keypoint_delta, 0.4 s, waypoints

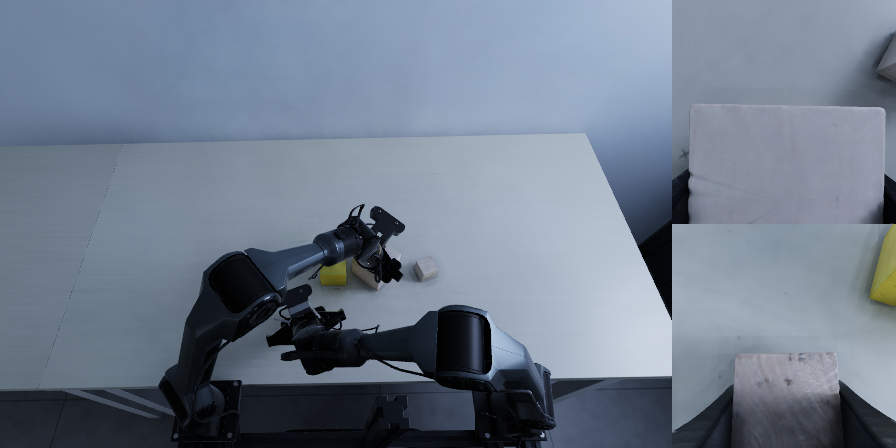R -86 876 299, -18 83 53, 94 -1 33, 49. L 78 855 429, 22 94 26, 74 1 -67, 79. Camera 911, -1 85 53, 100 2 0

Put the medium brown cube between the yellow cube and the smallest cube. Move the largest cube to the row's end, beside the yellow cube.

R499500500515500505489500495 L487429498492499509511500491
